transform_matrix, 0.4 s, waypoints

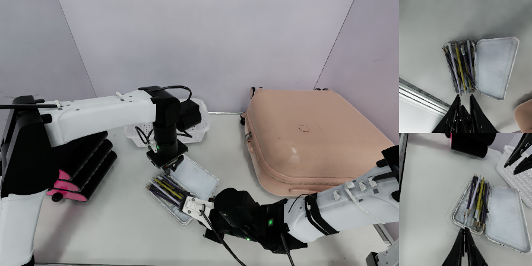R 164 12 66, 40 70 -58, 91 -28 29, 0. L 272 97 129, -1 1 -100, 69 -73 -1, 14. Camera -88 6 601, 75 0 -66, 2 -100 2
right matrix: -0.042 0.914 0.404 0.164 0.653 -0.281 0.704 0.012 0.757 0.293 -0.584 0.066; gripper: 0.000
left matrix: 0.727 0.687 -0.006 0.272 0.687 -0.727 0.013 0.097 0.004 -0.014 -1.000 0.129; gripper: 0.014

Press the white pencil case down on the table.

right matrix: -0.082 0.901 0.426 0.175 0.576 -0.306 0.758 0.034 0.813 0.308 -0.494 0.061
left matrix: 0.713 0.701 -0.021 0.272 0.701 -0.713 0.015 0.098 -0.005 -0.025 -1.000 0.117; gripper: 0.013
